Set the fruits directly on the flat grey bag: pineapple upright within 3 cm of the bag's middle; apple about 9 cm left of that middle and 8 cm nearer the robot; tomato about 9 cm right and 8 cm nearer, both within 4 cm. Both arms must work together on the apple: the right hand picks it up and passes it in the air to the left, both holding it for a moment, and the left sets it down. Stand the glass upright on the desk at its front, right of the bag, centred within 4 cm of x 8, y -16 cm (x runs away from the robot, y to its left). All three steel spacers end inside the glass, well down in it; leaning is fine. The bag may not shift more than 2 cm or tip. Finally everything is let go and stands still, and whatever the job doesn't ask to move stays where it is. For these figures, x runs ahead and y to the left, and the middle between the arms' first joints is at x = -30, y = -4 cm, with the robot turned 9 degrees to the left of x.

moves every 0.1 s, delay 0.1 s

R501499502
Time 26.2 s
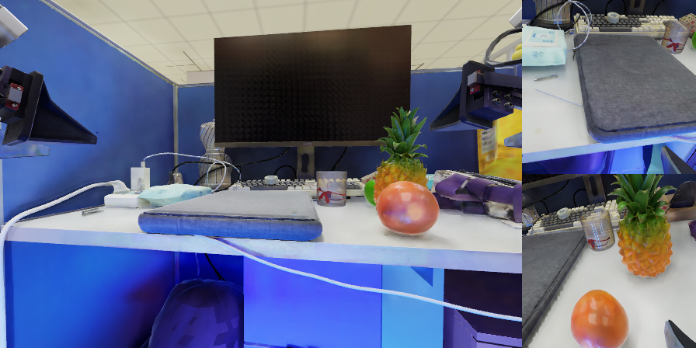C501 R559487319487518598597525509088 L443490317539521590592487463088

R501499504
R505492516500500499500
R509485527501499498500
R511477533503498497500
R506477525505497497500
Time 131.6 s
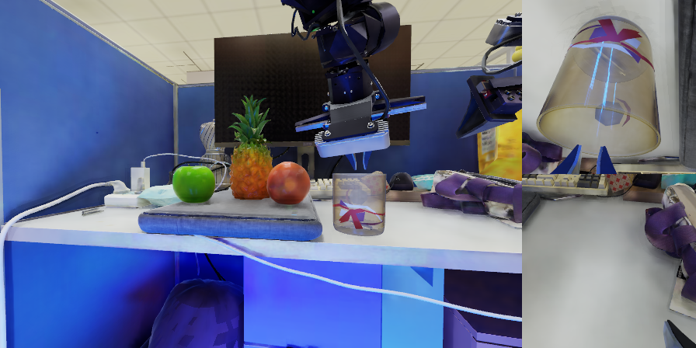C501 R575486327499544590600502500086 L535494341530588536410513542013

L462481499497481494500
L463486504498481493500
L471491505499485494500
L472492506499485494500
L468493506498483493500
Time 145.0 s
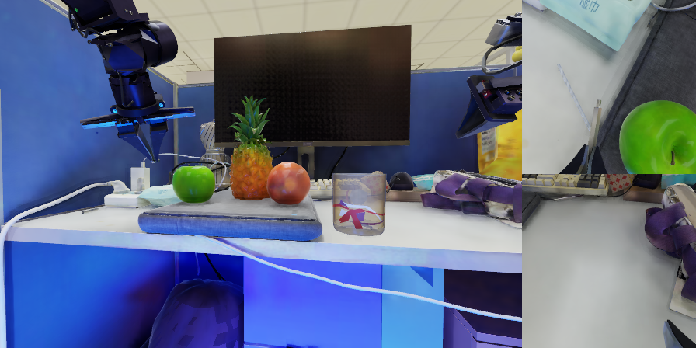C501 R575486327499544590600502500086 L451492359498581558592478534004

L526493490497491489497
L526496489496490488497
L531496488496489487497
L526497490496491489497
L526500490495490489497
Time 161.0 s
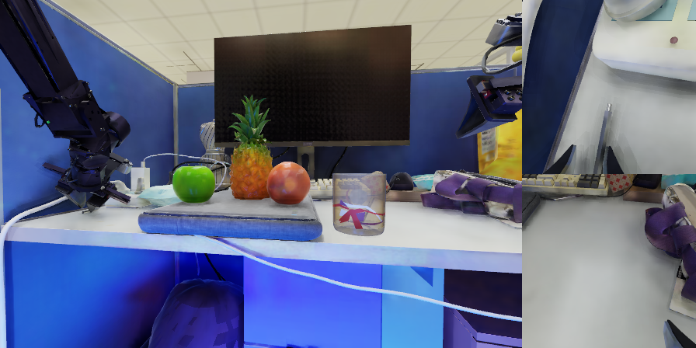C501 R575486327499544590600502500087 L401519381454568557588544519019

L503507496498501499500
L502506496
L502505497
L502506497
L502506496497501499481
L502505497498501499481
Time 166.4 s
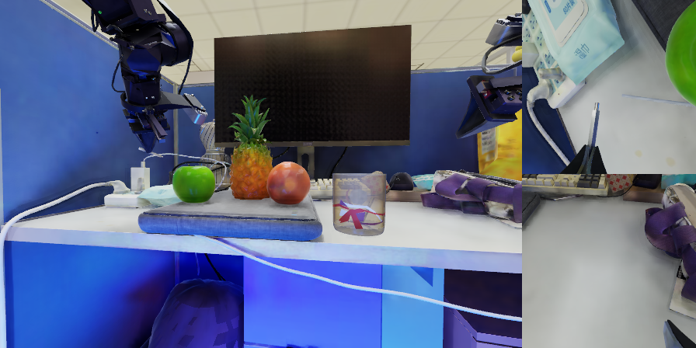C501 R575486327499544590600502500087 L444488363478574563556563446004

L524495492496513506497
L524497491496514507497
L529498489495516509497
L524499492496513506497
L522501492496513507497
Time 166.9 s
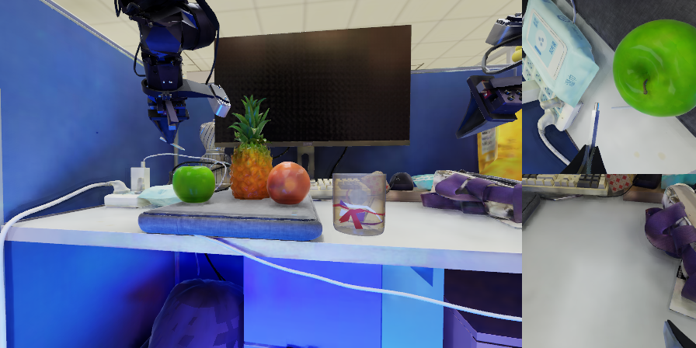C501 R575486327499544590600502500087 L457484359485576564535564432004

L527502491495516509497
L536502489495521510497
L535503488495521510497
L534504489496521510497
L534504489496522510497
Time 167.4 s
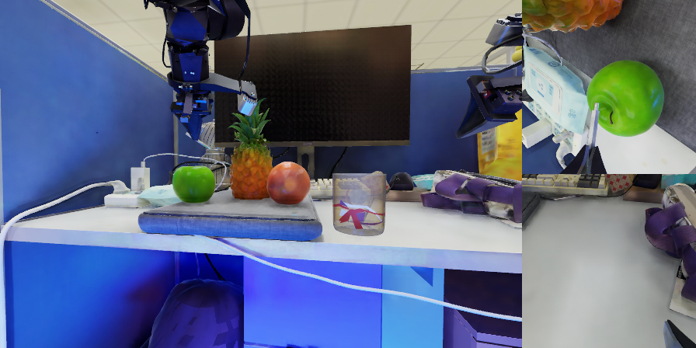C501 R575486327499544590600502500087 L470483354492577563508564423004

L533504489496522510497
L532504489496522510497
L532504489496522510497
L531504490496522510497
L530504490497522510497
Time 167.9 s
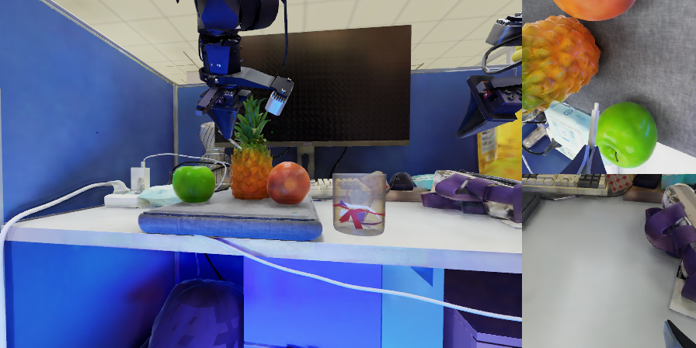C501 R575486327499544590600502500087 L485483350501579561473559424004

L529504490497522510497
L528504490497522510497
L527504490498522510497
L527505490498522510497
L526505490498523510497
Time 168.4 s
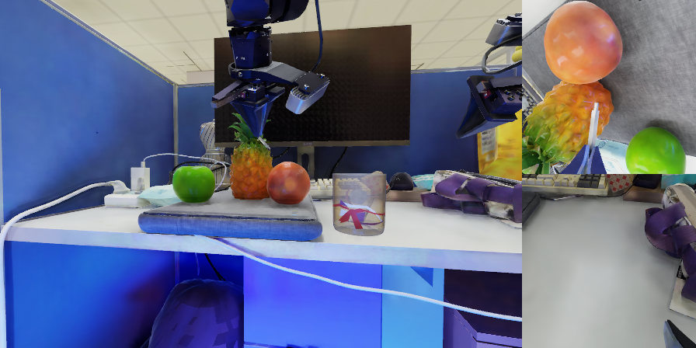C501 R575486327499544590600502500087 L497482347509581558442552437004

L525505490498523509497
L524504491498523509497
L524504491499523509497
L522505491499523510497
L522505491499523510497
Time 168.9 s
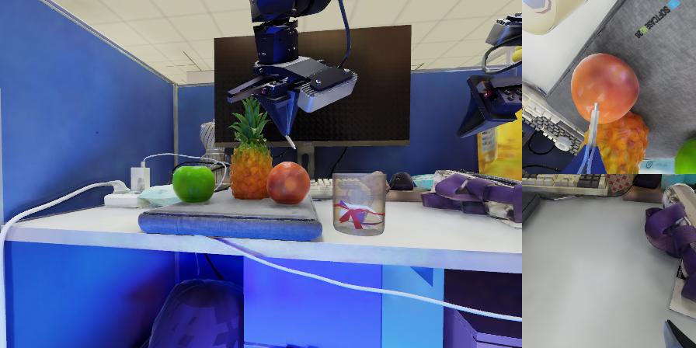C501 R575486327499544590600502500087 L508482344517583553418542461004

L521506491500523509497
L519506491500523509497
L520505492500524509497
L519505492500524509497
L518506492500524509497
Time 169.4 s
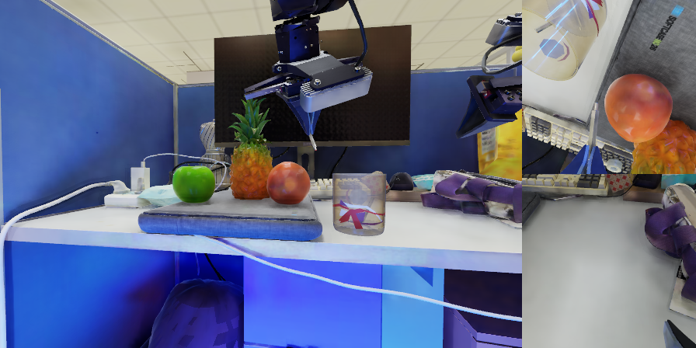C501 R575486327499544590600502500087 L517482342524585548405531492004

L516506492500523508497
L515506492500523508497
L515506492501524508497
L516506492501524508497
L516506492501524508497
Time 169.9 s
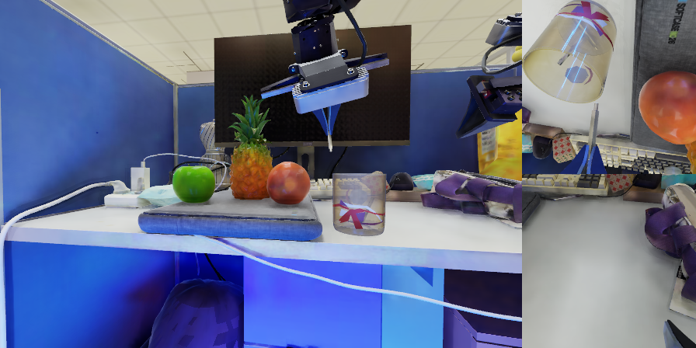C501 R575486327499544590600502500087 L524483341529586541405520525004

L514506492501522507497
L509507493500516506497
L508507494500512504497
L508508494500510503497
L510507495499510503497
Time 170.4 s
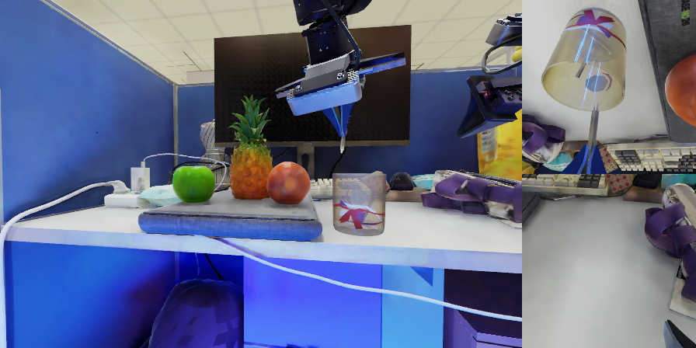C501 R575486327499544590600502500087 L529483340532587537413511548004

L511507495499510503497
L508508495499510503497
L505507494499508502497
L504505495499505501497
L503505496
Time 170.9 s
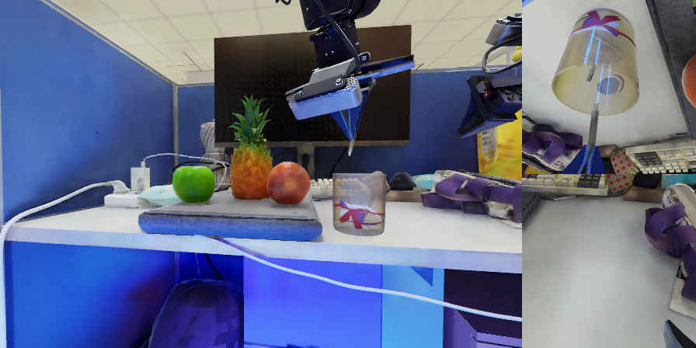C501 R575486327499544590600502500087 L532484339533588534419508558004

L502504497
L502504497
L502505497
L502504497
L501503498
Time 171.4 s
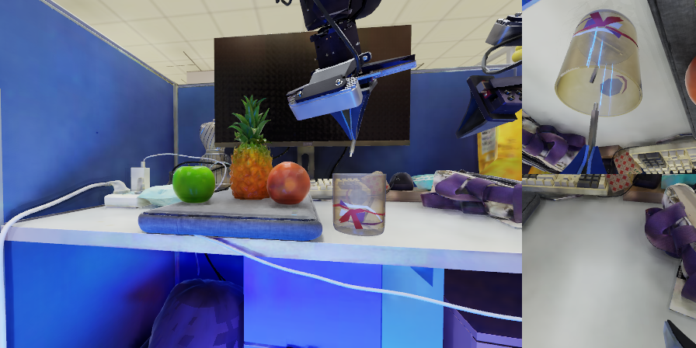C501 R575486327499544590600502500087 L532485339534588533420509559004

L501502499
hold
hold
hold
hold
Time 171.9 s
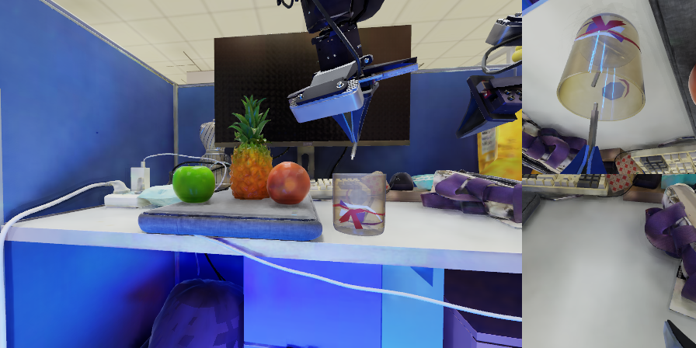C501 R575486327499544590600502500087 L533485339534588532420509559004

L505513505
L510526509500502501497
L513531512
L511526511
L510517510
L508512509
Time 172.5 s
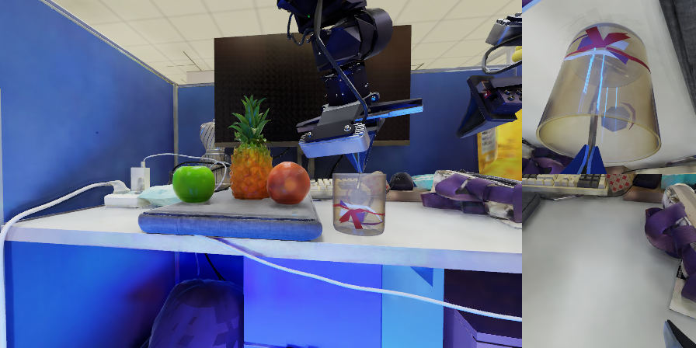C501 R575486327499544590600502500087 L536497342532589531421508561004

L507511507
L505509507
L504507505
L504505505
L504505505
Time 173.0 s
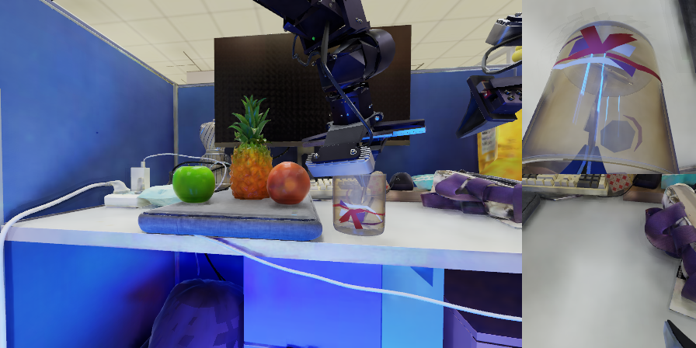C501 R575486327499544590600502500087 L539503344533589531421508561004

L503506504
L503505504
L503503504
L501501503
L500499502
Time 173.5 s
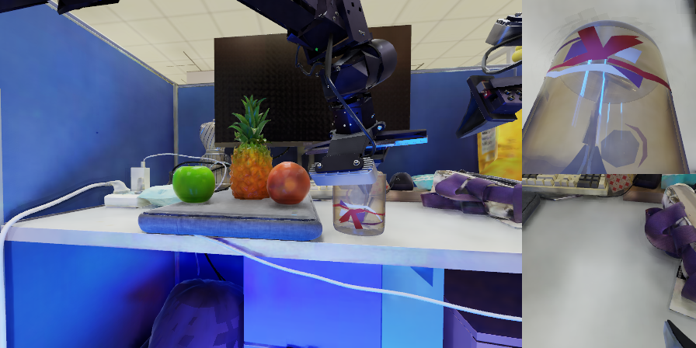C501 R575486327499544590600502500087 L540506345533589531421508561004

L500498502
hold
hold
L500499500501500499514
L500500499500500499510
L500497500501500499507
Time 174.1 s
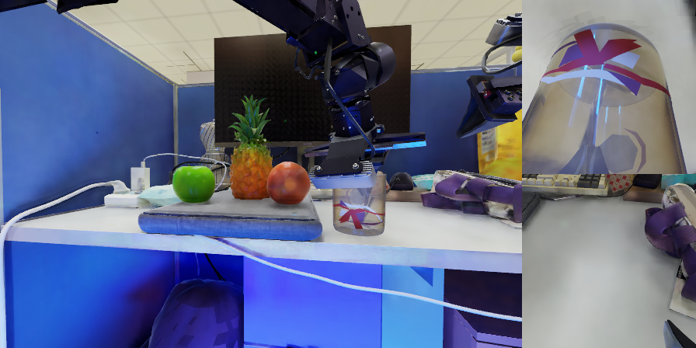C501 R575486327499544590600502500087 L540507345533589531421508561009

L501495500
L500496500
L500497500
L500496499
L499495499
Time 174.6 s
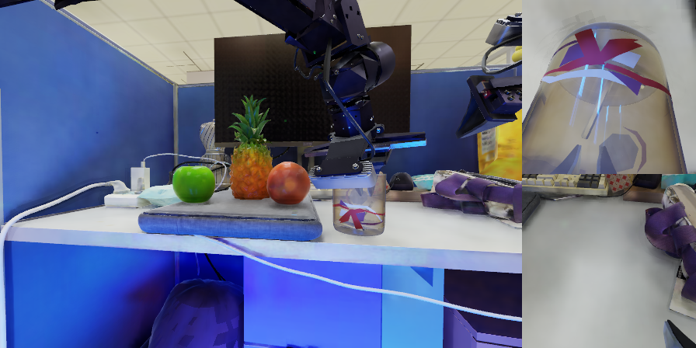C501 R575486327499544590600502500087 L540506345534589531421508561013

L492478492
L485461485
L477449479
L471449477
L465454478
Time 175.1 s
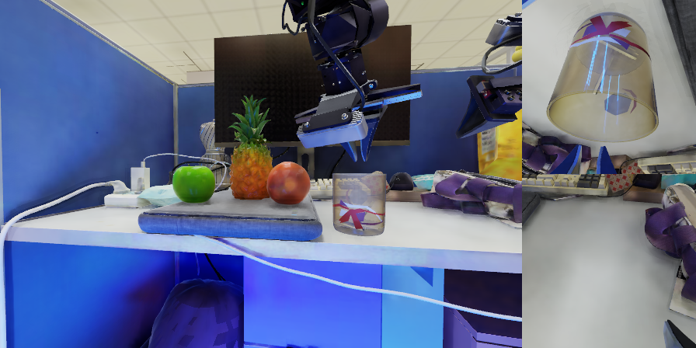C501 R575486327499544590600502500087 L534490340535588532422509562013

L462456479
L475475487
L489494495
L497507500498500503500
L498507500
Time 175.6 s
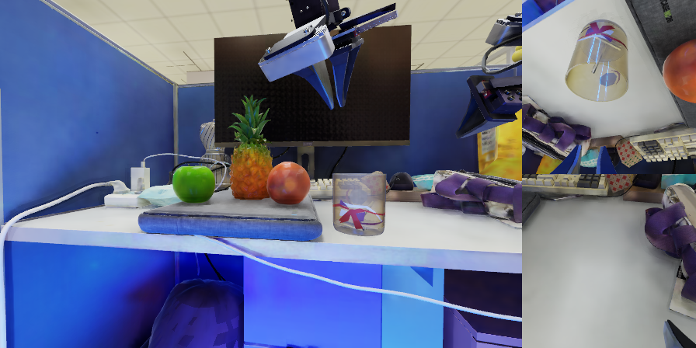C501 R575486327499544590600502500087 L524474333536588532422509562013

L498506500
L499505500
L500504500
L500503500
hold
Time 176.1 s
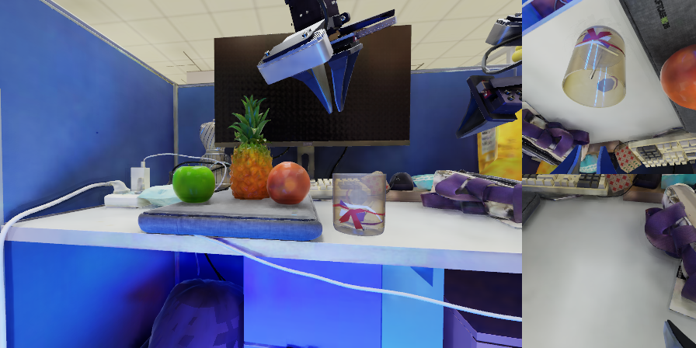C501 R575486327499544590600502500087 L524476333534589531422509562013

hold
hold
hold
hold
hold
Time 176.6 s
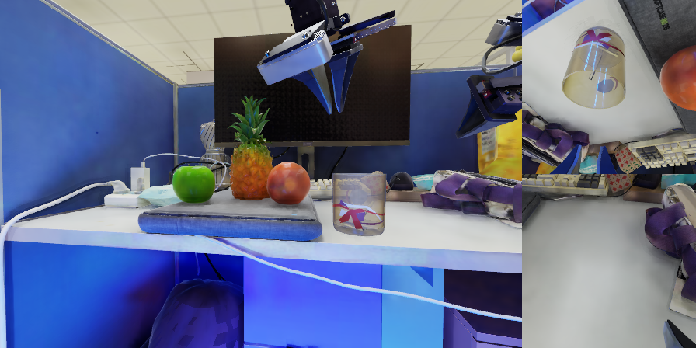C501 R575486327499544590600502500087 L524476333534589531422508561013

hold
hold
hold
hold
hold
